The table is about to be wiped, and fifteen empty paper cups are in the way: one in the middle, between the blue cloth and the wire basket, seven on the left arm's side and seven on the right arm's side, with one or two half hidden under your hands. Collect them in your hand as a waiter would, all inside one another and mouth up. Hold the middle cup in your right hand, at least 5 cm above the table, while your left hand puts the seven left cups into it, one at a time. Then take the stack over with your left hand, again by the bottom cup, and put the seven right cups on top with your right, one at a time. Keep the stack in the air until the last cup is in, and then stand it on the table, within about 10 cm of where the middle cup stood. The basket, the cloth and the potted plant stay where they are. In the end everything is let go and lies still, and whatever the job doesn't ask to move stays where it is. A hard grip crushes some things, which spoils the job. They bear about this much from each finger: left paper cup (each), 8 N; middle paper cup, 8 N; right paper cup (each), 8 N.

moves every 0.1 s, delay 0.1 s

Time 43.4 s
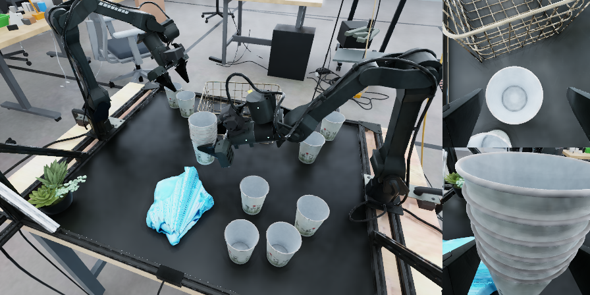C542 R486615386408532521522497598072 L462620466553578467453495412080

L499502506
hold
hold
hold
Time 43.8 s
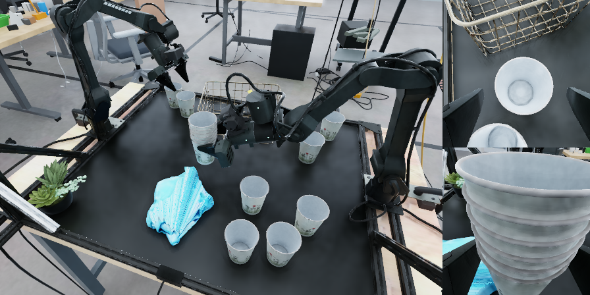C542 R486615386408532521522497598072 L462621468553578467452495412080

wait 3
L503509498
L506519495
L510524493
L513523493
L509515495500501500493
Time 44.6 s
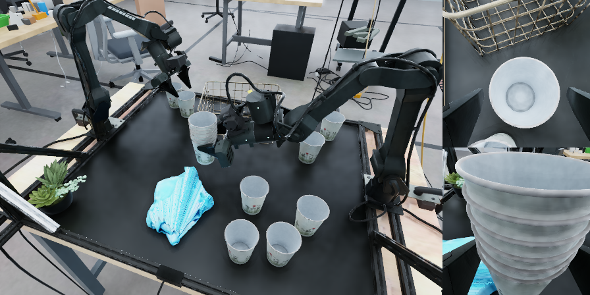C542 R486615386408532521522497598072 L465628466553578467452495412080

L504506498500501500493
L500501500500500500495
hold
hold
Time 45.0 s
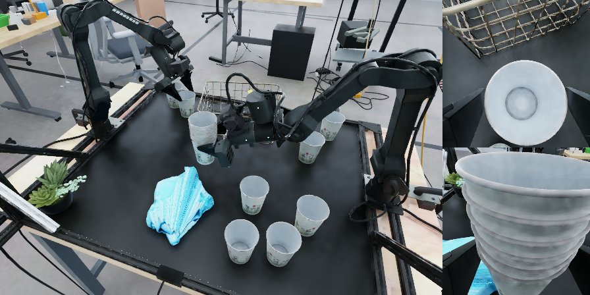C542 R486615386408532521522497598072 L466631465552578466452495413075

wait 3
L500486500
L500471499
L503453489501497500500
L503445477500494500500
L507446462500493499500
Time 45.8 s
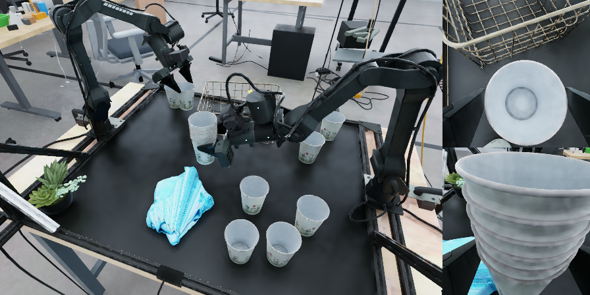C542 R486615386408532521522497598072 L467618462553579468454495411075

L508453451500493500500
L509457446501493500500
L509456446501493500500
L509456445500494500500
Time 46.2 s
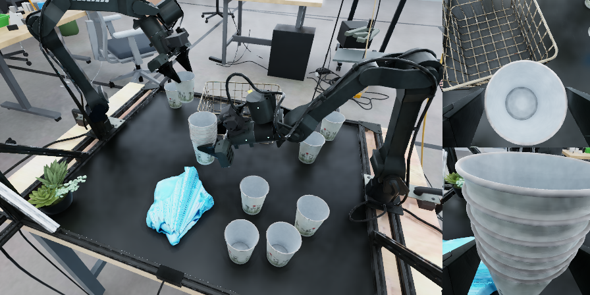C542 R486615386408532521522497598072 L470599443555579474462495407075

L509456445500494500500
L508457446500493499500
L508458447500493499500
L507466458500495500500
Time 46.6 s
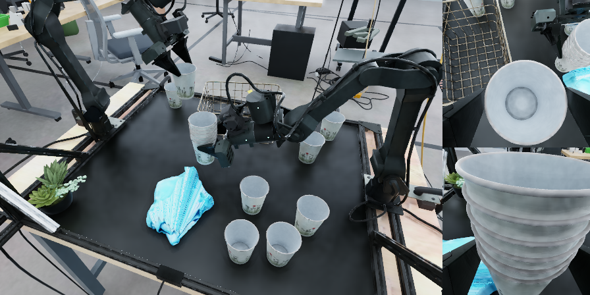C542 R486615386408532521522497598072 L474582421557580479470496405075

L506473468500496500500
L503487484
L501495495
hold
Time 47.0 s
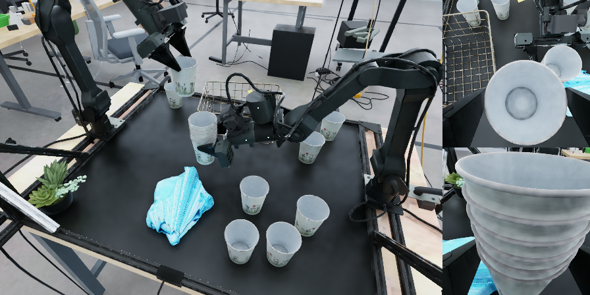C542 R486615386408532521522497598072 L476574410557580483475497403075

hold
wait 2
L506497489500503500500
L512495478500505500500
L519493463500508500500
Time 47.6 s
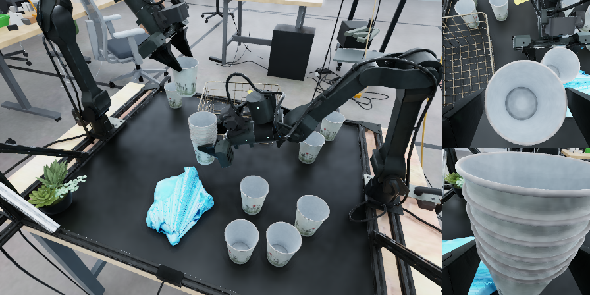C542 R486615386408532521522497598072 L478573407557580481473497404075

L524492454500510500500
L523496454500511499500
L520500460500510499500
L514516474500506500500
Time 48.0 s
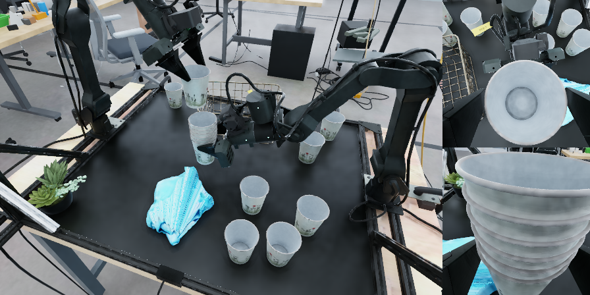C542 R486615386408532521522497598072 L486572390554580474460497408075

L508528484
L504542494
L501546498
L500540501
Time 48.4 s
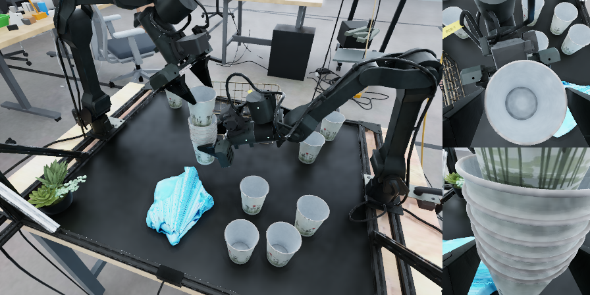C542 R486615386408532521522497598072 L489584383553580472456497410075

L500531500
L500516500500500500506
L500508501500500500506
L500502501
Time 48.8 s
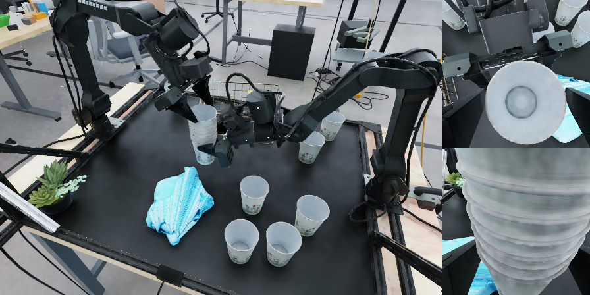C542 R486615386408532521522497598072 L489595384553580472456497410078

hold
hold
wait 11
L493491504
L486481509
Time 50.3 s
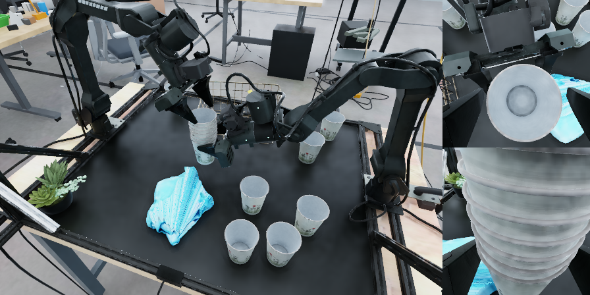C542 R486615386408532521522497598072 L488595384553580472456497410080

L484484520500494499500
L484493528500489499500
L482505542500484500500
L478511553500481500500
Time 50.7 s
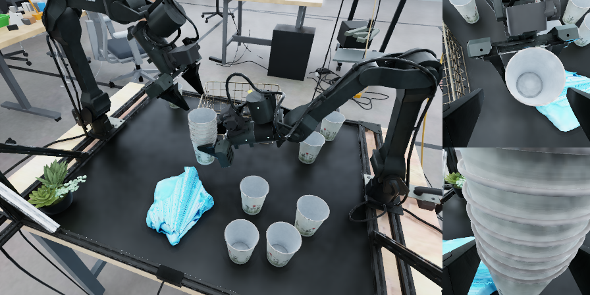C542 R486615386408532521522497598072 L482590393556580477465498406080

L477518559501480499500
L477521559501480499500
L477523559500480499500
L477524559500479499500
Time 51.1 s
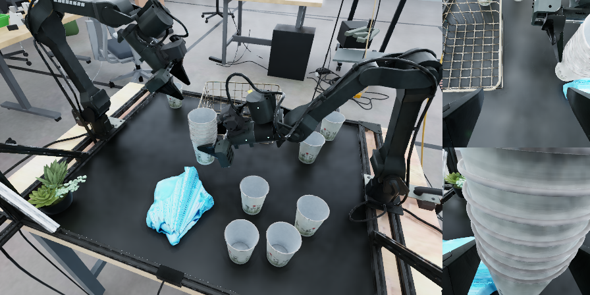C542 R486615386408532521522497598072 L473596416561579494491499400080

L478524559500479499500
L477524559500479499500
L477523559500479499500
L477523559500479499500
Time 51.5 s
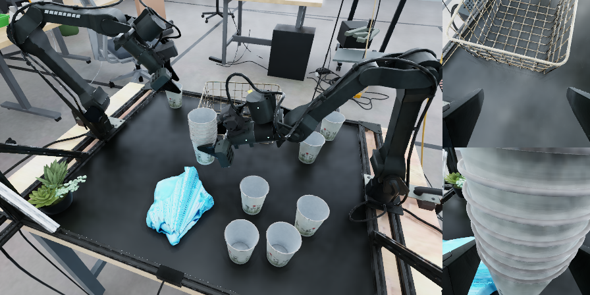C542 R486615386408532521522497598072 L464606441561578512521498402080

L477523559500479499500
L477524558500480499500
L477524557500480499500
L478522556501480499500
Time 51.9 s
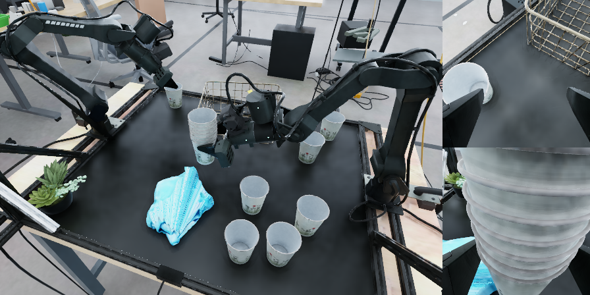C542 R486615386408532521522497598072 L455615464556577529549498413080

L482518545501484499500
L486514534500488499500
L494507517500494500500
L498502506
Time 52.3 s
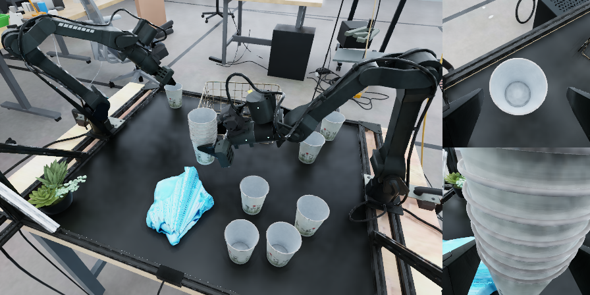C542 R486615386408532521522497598072 L448621481550576540565497424080

hold
hold
hold
hold
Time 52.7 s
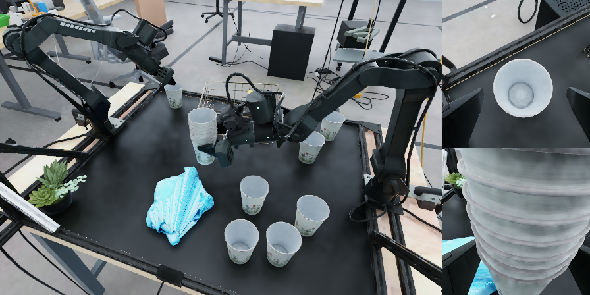C542 R486615386408532521522497598072 L448622482550577541566497425080

L502509502
L503518504
L508522508
L512521510
L509514507500500500493
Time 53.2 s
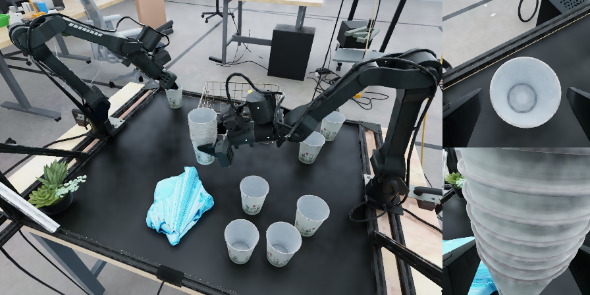C542 R486615386408532521522497598072 L450628484549577541566498425080

L503506503500500500493
L500502500499500500495
hold
hold
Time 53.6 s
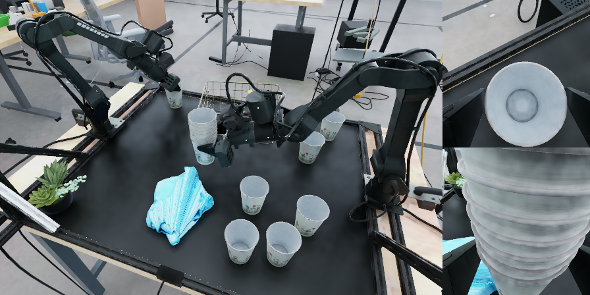C542 R486615386408532521522497598072 L452631485550576541566497425075

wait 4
L500487500500501500500
L500473500500502500500
L504458493501509499500
L507451483501515499500
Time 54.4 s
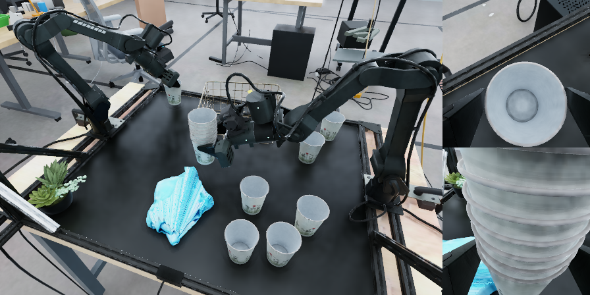C542 R486615386408532521522497598072 L452624485550577539564497423075

L511454466500518499500
L514460455500518500500
L516464448500518500500
L517464447500518500500
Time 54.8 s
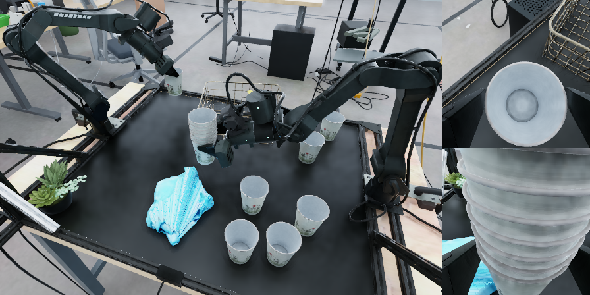C542 R486615386408532521522497598072 L457607470559577525543497410075

L517465447500518499500
L517466446500518499500
L517466446501518499500
L516465447501518500500
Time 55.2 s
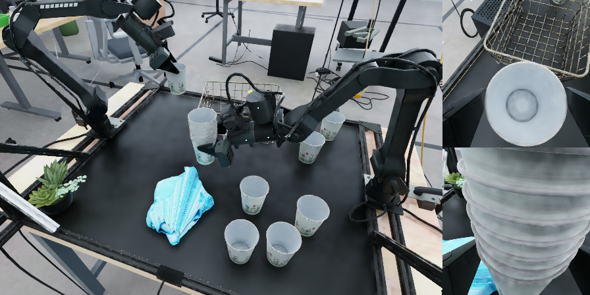C542 R486615386408532521522497598072 L464593448564577510519497402075

L516465447500518500500
L516466447500518500500
L516467448500517500500
L516467449500517499500
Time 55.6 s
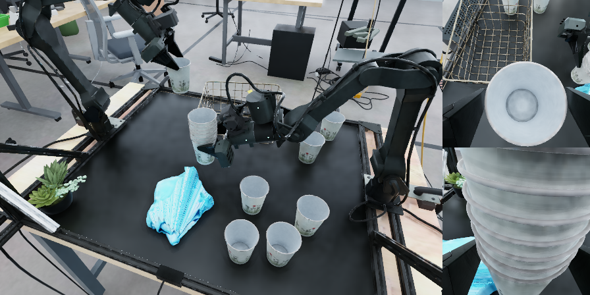C542 R486615386408532521522497598072 L470580426564577494493497400075

L513473459500514499500
L510479469500510499500
L505490485500505500500
L501496495
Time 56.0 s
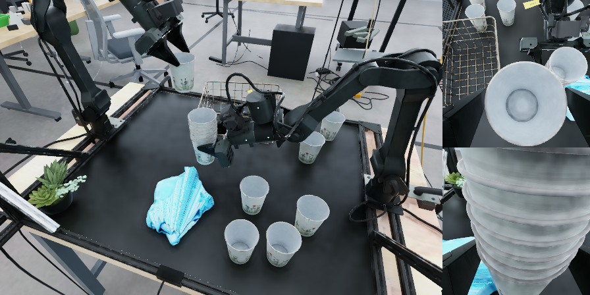C542 R486615386408532521522497598072 L475571411562577483476498403075

hold
hold
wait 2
L507498489500502500500
L513496477500505500500
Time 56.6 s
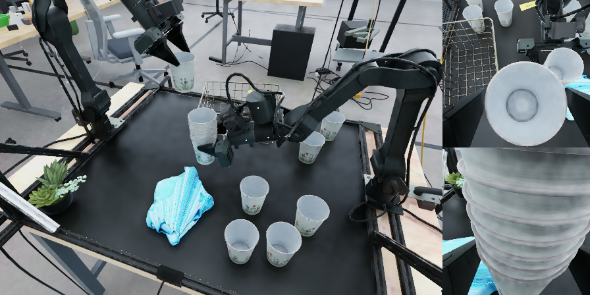C542 R486615386408532521522497598072 L476570410562577482475498403075

L520494462499509500500
L526492453500510500500
L525496453500511500500
L522500458500510500500
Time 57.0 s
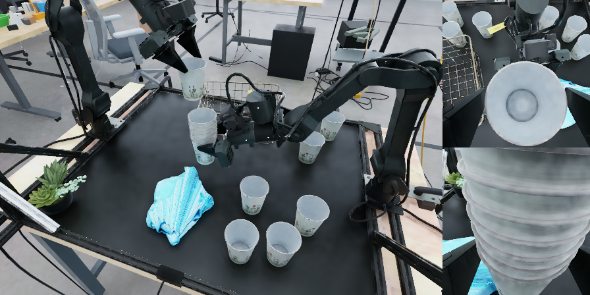C542 R486615386408532521522497598072 L484569394559577475463497407075

L515515472500506500500
L510528482500503500500
L505542494
L502547498
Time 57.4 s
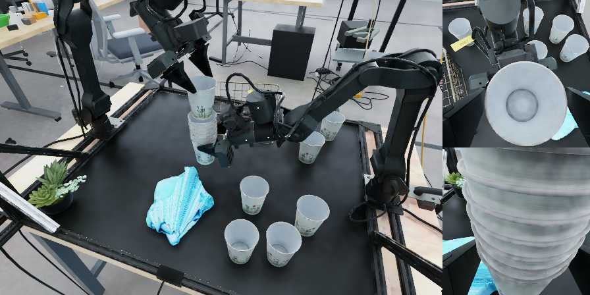C542 R486615386408532521522497598072 L489577384556577470456497410075

L500542500
L499531501
L500517501500500499506
L500507500500500499506
